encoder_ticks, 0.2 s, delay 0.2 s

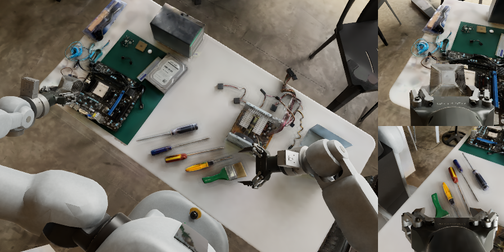R joints 7 47 -63 98 29 -10 -65, 334 -15 152, -34 54 -77, 85 53 0, 95. L joints 32 33 71 -111 -104 -8 1, 219 637 116, 55 20 -81, 34 -94 -1, 73. Camera 139 45 1148, 21 15 -97, 58 -81 0
2131,2585,1327,3165,2381,1940,1304,95,2415,2422,2858,788,870,1955,2061,73

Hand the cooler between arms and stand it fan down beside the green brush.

2131,2585,1327,3165,2381,1940,1304,95,2449,2434,2842,715,951,1927,2059,32
